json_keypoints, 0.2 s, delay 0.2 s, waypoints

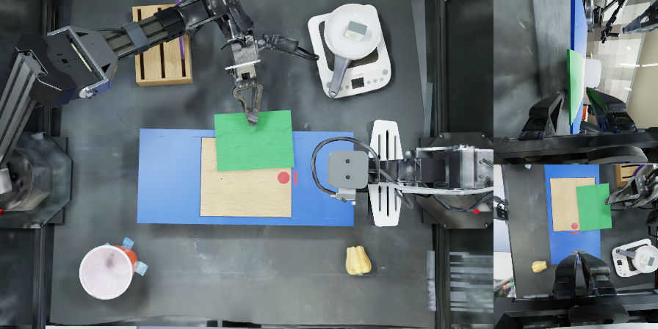R 4 -161 208, 0 46 -89, 100 -2 0, 0. L 117 -17 105, -92 -26 -29, -29 -6 96, 40. Camera -17 -1 848, 6 -1 -100, 0 -100 1
{"right": {"points": [3.9, -216.7, 314.6, -5.6, -161.1, 208.3, 14.4, -161.4, 208.2]}, "left": {"points": [227.4, 14.3, 140.5, 108.3, -18.5, 134.1, 125.5, -14.9, 76.7]}}

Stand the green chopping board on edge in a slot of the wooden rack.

{"right": {"points": [3.0, -232.8, 324.0, -6.5, -178.8, 216.8, 13.4, -179.2, 216.7]}, "left": {"points": [226.5, 15.5, 154.7, 113.0, -16.4, 130.0, 118.7, -15.2, 110.8]}}
